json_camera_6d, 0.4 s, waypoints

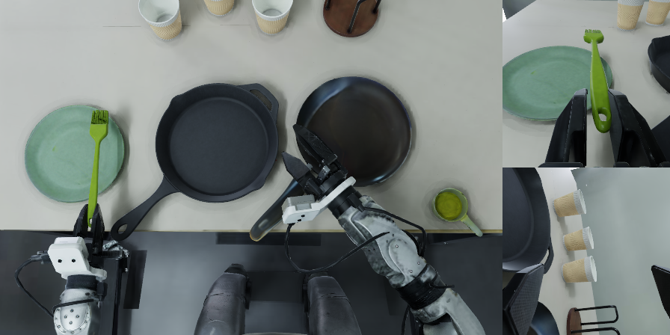R 66 -36 756, -64 -73 24, 13 -41 -90, 82. L -259 70 798, -2 -91 41, 100 -4 -3, 13. Camera 865, -3 -20 -98
{"right": {"position": [0.066, -0.036, 0.756], "rotation": [-0.757, 0.546, -0.360, 0.130, -0.413, -0.901], "gripper": 0.082}, "left": {"position": [-0.259, 0.070, 0.798], "rotation": [-0.047, -0.405, -0.913, 0.999, -0.040, -0.033], "gripper": 0.013}}

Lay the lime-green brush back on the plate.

{"right": {"position": [0.066, -0.036, 0.756], "rotation": [-0.756, 0.547, -0.360, 0.130, -0.413, -0.901], "gripper": 0.082}, "left": {"position": [-0.285, 0.089, 0.809], "rotation": [-0.051, -0.392, -0.919, 0.993, -0.117, -0.006], "gripper": 0.000}}
